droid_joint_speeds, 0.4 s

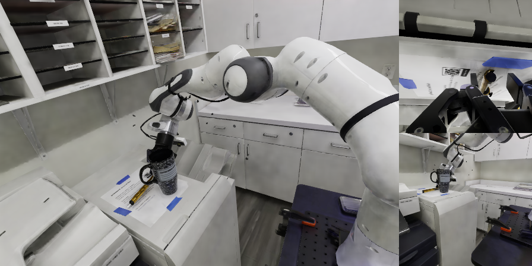R joints -26 60 13 -63 31 99 -128, 695 -49 18, -9 72 -69, -99 -12 0, 43. Camera 158 400 510, 49 -74 -45, -86 -49 -13

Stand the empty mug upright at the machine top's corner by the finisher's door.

[0.13, -0.60, -0.11, -0.34, -0.16, 0.07, 0.32, 0.50]
